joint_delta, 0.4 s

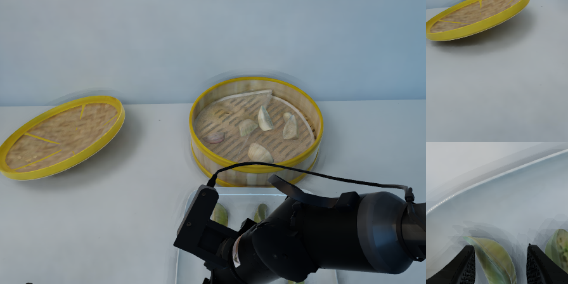R joints 53 104 -53 10 21 -23, 216 22 35, 17 36 -92, 92 -39 2, 35. L joints -2 0 2 -2 24 5, 171 288 133, 93 -3 -37, -7 -99 -8, 99. Camera 15 8 533, 69 2 -72, -1 -100 -4

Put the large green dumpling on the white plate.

R483457488498557494505
